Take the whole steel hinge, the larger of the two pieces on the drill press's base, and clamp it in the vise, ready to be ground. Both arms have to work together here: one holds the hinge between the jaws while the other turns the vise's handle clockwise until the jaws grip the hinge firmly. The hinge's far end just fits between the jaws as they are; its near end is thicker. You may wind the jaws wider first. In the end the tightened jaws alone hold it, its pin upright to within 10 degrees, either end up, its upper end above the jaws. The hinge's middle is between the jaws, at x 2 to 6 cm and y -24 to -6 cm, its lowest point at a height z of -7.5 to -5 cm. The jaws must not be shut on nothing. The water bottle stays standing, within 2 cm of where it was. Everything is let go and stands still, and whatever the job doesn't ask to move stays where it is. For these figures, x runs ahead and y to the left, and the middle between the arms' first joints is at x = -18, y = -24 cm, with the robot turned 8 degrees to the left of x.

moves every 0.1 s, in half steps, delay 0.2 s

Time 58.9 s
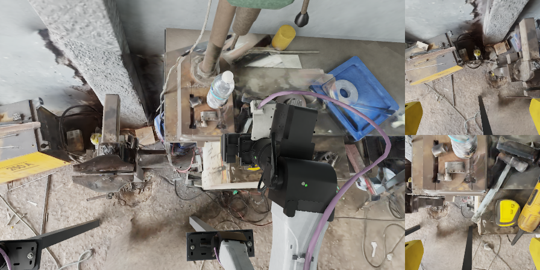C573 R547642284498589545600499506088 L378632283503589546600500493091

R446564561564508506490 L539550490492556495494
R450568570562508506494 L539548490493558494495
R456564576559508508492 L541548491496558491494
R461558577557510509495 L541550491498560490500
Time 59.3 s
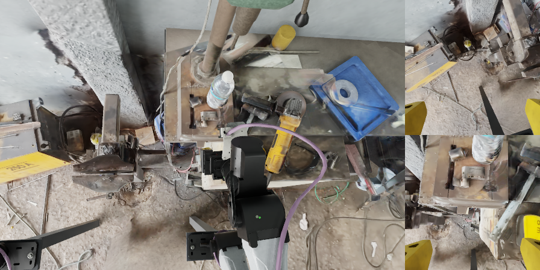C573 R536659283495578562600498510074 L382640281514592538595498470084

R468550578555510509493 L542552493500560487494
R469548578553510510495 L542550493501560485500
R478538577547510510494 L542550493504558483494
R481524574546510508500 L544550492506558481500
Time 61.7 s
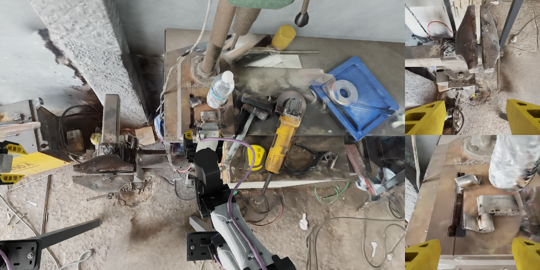C573 R527685302498547588600499502061 L407682274571570503503502400052

L505498492494500496500
L502500495
hold
hold
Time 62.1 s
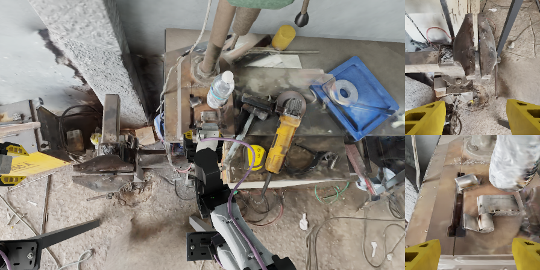C573 R527685302498547588600499502061 L409681272574567502503500400052

hold
hold
R505518509496498500500
R509536518496496500500
R508540533496494501500
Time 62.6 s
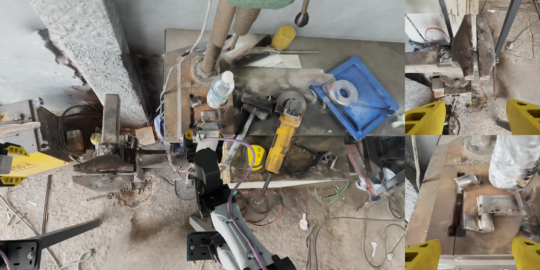C573 R527685302498548588600499502061 L409681272574567501503499400052

R503528548503492501500
R493502556511490502500
R489498555511490502500
R492498535506492500500
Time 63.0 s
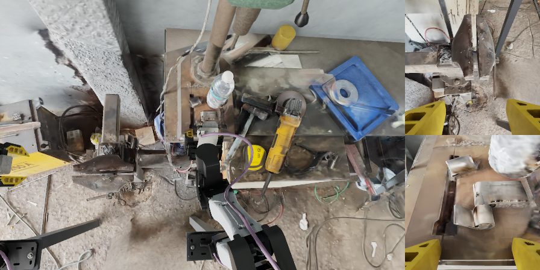C573 R528693305497552586600500503061 L409681272574567501502499400052

R497498520504494499500
R499498509
R501498508
R500498506
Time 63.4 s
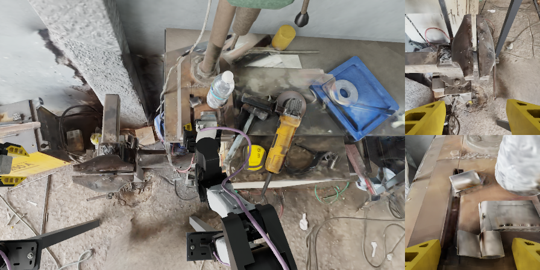C573 R527693310495548588600501505061 L409681272574567501502499400052

R500498506
R500498506
R502498506
R501498504
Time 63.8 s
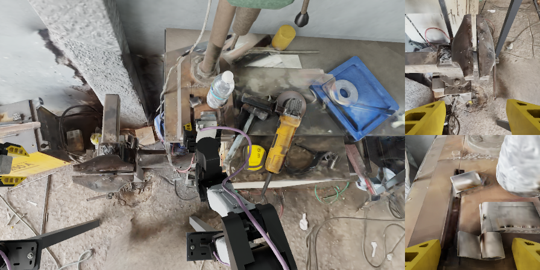C573 R527693310495548588600500506061 L409681272574567501502499400052

hold
hold
hold
R500500500500502500460
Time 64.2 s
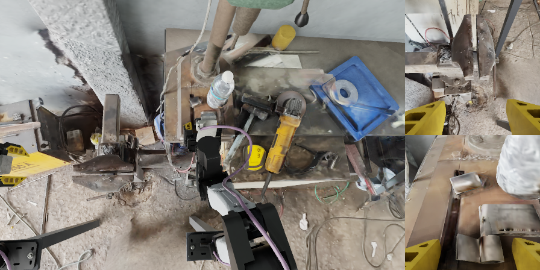C573 R527693311494548587600499507061 L409681272574567501502499400052

R500500500500502500460
R500500500501500502460
R500498500501500502466
R498500501501500502466
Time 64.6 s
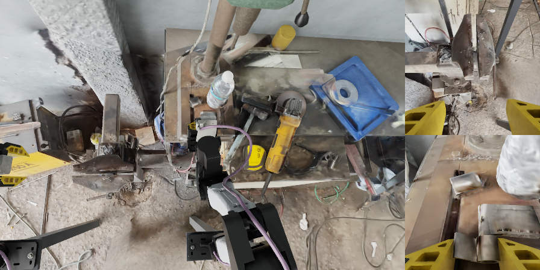C573 R527693311494548587600499507034 L409681272574567501502499400052

R500498500501502502466
R491468504510500503490
R483438506517500504490
R467414504501498502490
R448394503485496501490
R430412486459498498490
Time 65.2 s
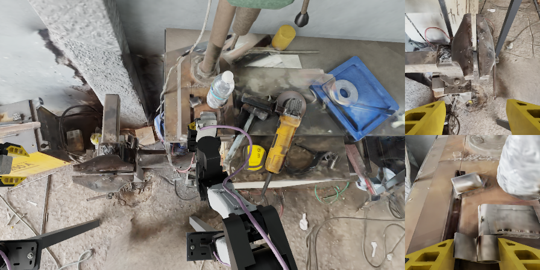C573 R526691311494548587600500508034 L409681272574567501502499400052

R426460455431500494490
R416528414414502492490
R413566387409502491490
R409582383409504491490
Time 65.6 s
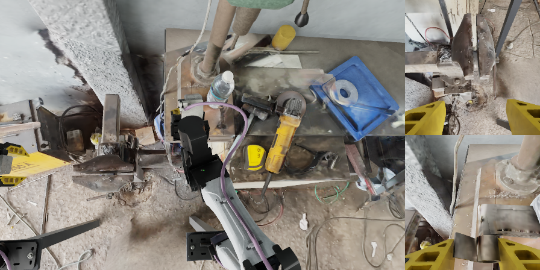C573 R511671313487557581599504513034 L409681272574567501502499400052

R408572391412506493490
R409556406414508494490
R409546410416508493490
R414548408415506489490
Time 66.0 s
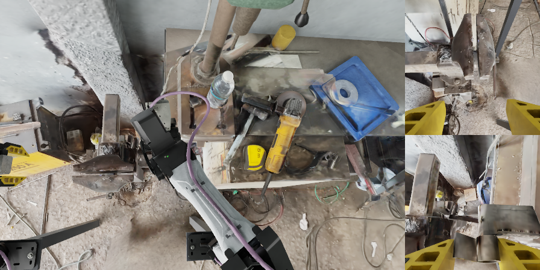C573 R494680301486583553599506515034 L409681272574567501502499400052

R419550404413506484490
R426552400411504480490
R432550398412504476490
R445550394411502478490
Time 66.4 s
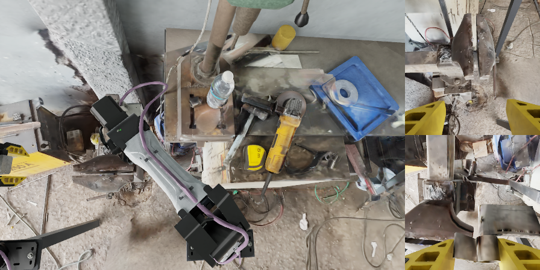C573 R473688293489598514599509512034 L409681272574567501502499400052

R457550392409502479490
R483534397419502483490
R499514406430502486490
R513492422450502487490
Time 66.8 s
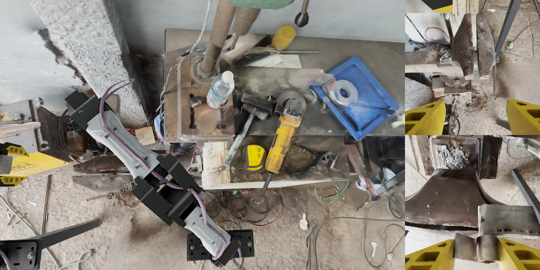C573 R459699285494597477599508509034 L409681272574567501502499400052

R515478443466500489490
R517480453476498492490
R517488459479498491490
R516492464482498492490
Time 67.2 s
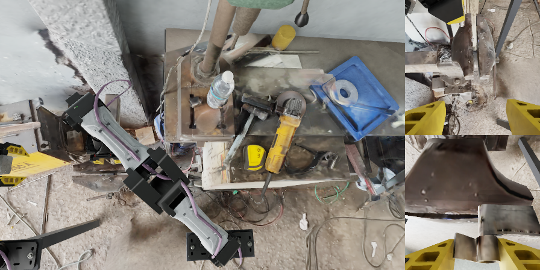C573 R457701279496592460600507506034 L409681272574567501502499400052

R517494466484496491490
R515494471486496492490
R513496478491498493490
R510496486493498494490
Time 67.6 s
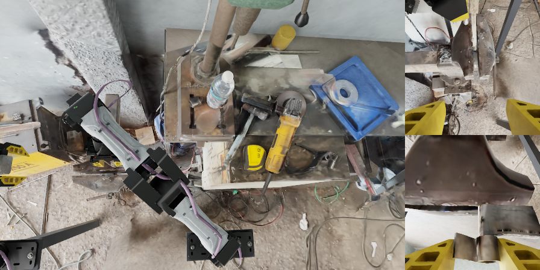C573 R458700277497590456600506506034 L409681272574567501502499400052

R506498493
R504500499
hold
hold
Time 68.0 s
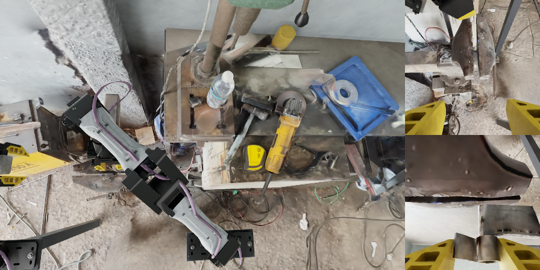C573 R459700274500588452600504507034 L409681272574567501502499400052

hold
hold
hold
hold
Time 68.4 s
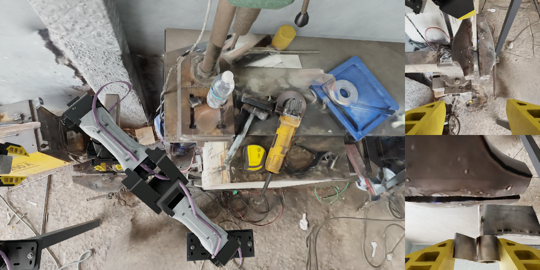C573 R459700274500588452600504507034 L409681272574567501502499400052

R500502500 L500514487496500501500
R501504497 L498528477493500503500
R502506495 L494564455488500507500
R504508492 L491594437483500513500
R501508491 L488620430484500515500
R498504494 L486628435489500517500
R496502500504502505490 L484636446497498516500
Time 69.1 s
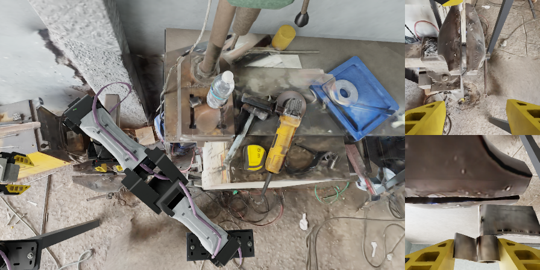C573 R460701273501587451600502507034 L409690265572569496502492400052

R496502501504502505490 L484638457508498516500
R497502503504502505490 L484642474520496514500
R495500504506502504490 L487644488531496514500
R495502504504502505490 L489646504533496509500
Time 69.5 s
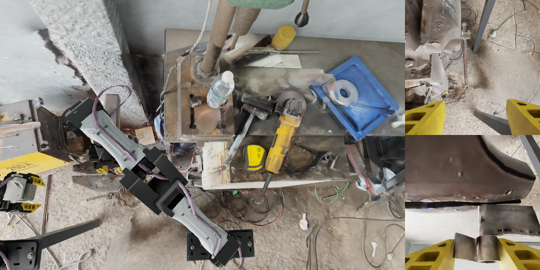C573 R460703272502587451600502507034 L409711253569572490502485401052

R497502503504502505490 L490646519536498506500
R496506501504502505490 L493644533534500500500
R496508501 L498640539532500494500
R496510501504502505490 L505634543529500487500
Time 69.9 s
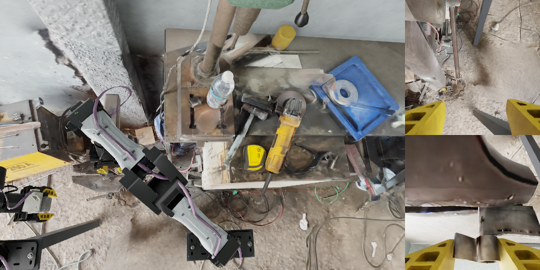C573 R460704272502587451600502507034 L409734246568573492503487401052

R496512501 L513630540526498479500
R496514501 L523610521520498473500
R494512502 L530594510514498469500
R494510502 L526558507513496472500
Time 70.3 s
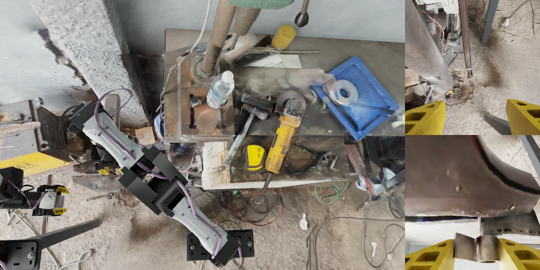C573 R460707272501587451600503507034 L410759250571570497502494400052

R496510501 L525530503510496475500
R496508501 L518500497506496481500
R496508501 L514490497503496486500
R496506501 L511486494500496489500
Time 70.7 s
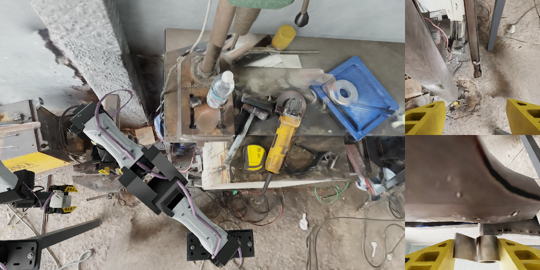C573 R460708272501588452600503507034 L412772251577563501501499400052

R496506501 L509486490498496490500
R498506501 L508488488498498490500
R498506501 L508488488499498492500
R498504501 L508490486497498493500
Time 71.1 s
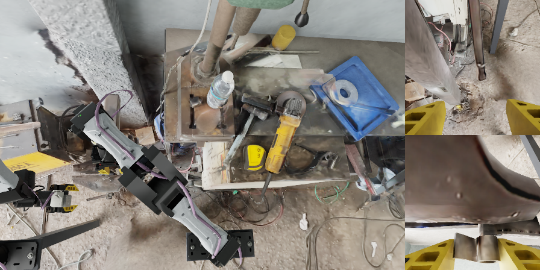C573 R460709272500588452600504507034 L413772252579561502502501400052

L506492487496498495500
L504492488
L504494488
L503496490
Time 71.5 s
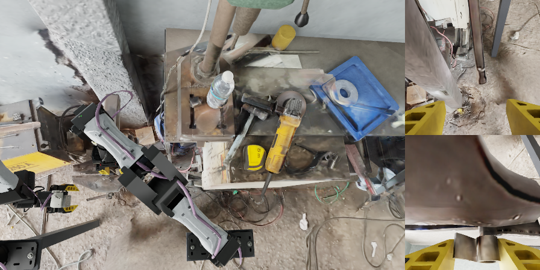C573 R460709272500588452600504507034 L413771252581559503503502400052

L500498496
hold
hold
hold
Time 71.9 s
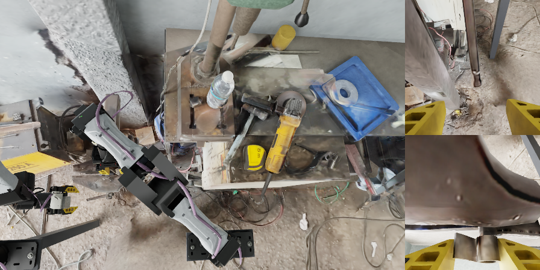C573 R460709272500588452600504507034 L414771251581558503503500400052

hold
L513508495498502501500
L526516488498504501500
L538528492
L546532498
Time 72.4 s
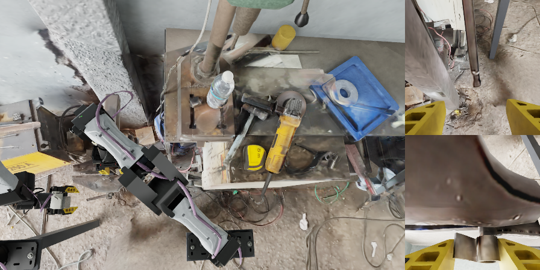C573 R460709272500588452600504507034 L414771250581558502503500400052

L544534514
L539532530506492500500
L531524544510490498500
L527520548510488498500
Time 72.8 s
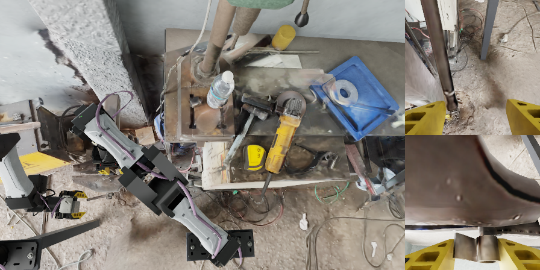C573 R460709272500588452600504507034 L421776245581559496498496400052

L516512548510490498500
L509508541510492498500
L504504535510494498493
L504502528510498498493
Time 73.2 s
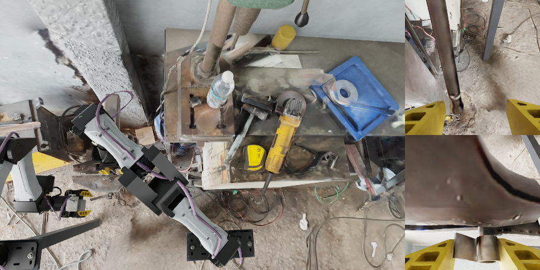C573 R460709272500588452600504506034 L425778247581559499502496400052

L505502524510498498486
L504502522508500499486
L503502520507500497486
L502502512506500498486
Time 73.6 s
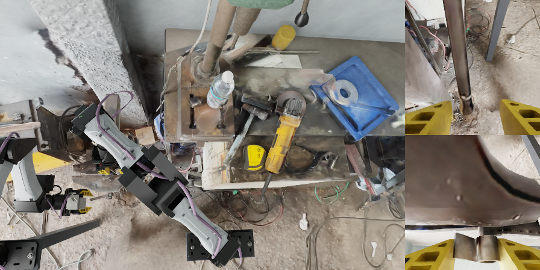C573 R460709272499588452600504506034 L425779249581559501504497400037

L502500506504500499486
L502500499500500500486
L501500497500500500489
L500498500500500500491
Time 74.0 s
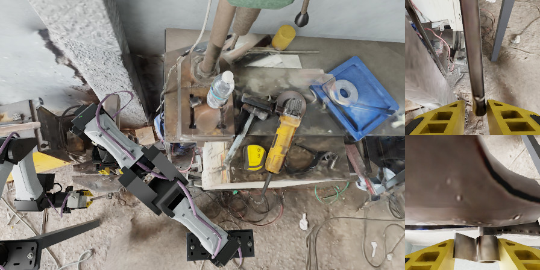C573 R460709272499588452600504506034 L425779251581558503504500400016

L500498500500500500492
L500498500500500500495
L500498500500500500495
L488486507501498504490
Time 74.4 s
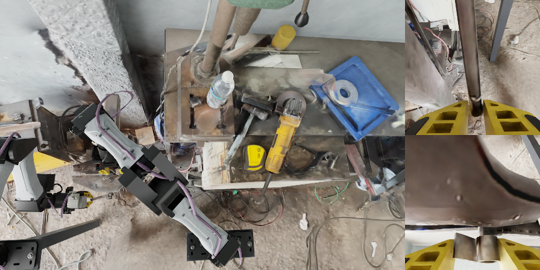C573 R460709272499588452600504506034 L425779251581558503504499400013

L476474511502496506490
L454446509503498514490
L436422511505500519490
L434400508507504523490
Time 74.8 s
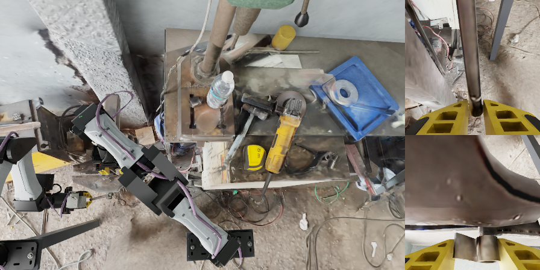C573 R460709272499588452600504506034 L424778251580560503505498400012

L442388505510512522490
L458378507511514524490
L471370509514516525490
L489370515516516526490
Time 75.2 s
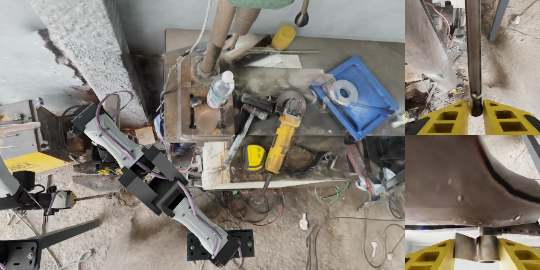C573 R460709272499588452600504506034 L412765251567574503508496400012

L504374518516516526490
L521384522516514526490
L534388523514512525490
L549392522511510524490
